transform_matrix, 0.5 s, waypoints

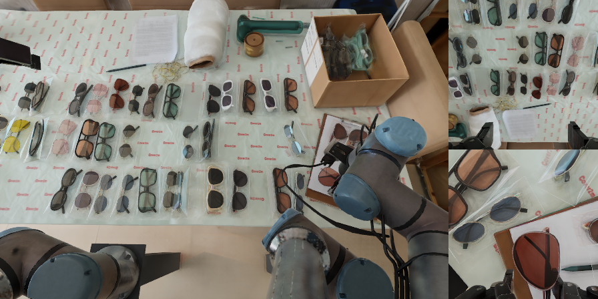R 252 -354 74, -4 -5 -100, 77 -63 0, 47. L 369 353 445, 51 -3 -86, 3 100 -2, 88. Camera 73 -30 754, 39 2 -92, 2 -100 -2
right matrix: 0.633 0.773 -0.040 0.252 0.771 -0.634 -0.051 -0.354 -0.065 0.001 -0.998 0.074; gripper: 0.047
left matrix: -0.861 0.033 0.507 0.369 0.019 0.999 -0.032 0.353 -0.508 -0.018 -0.861 0.445; gripper: 0.088

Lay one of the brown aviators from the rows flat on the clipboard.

right matrix: 0.635 0.771 -0.042 0.254 0.770 -0.636 -0.050 -0.355 -0.065 0.000 -0.998 0.050; gripper: 0.007
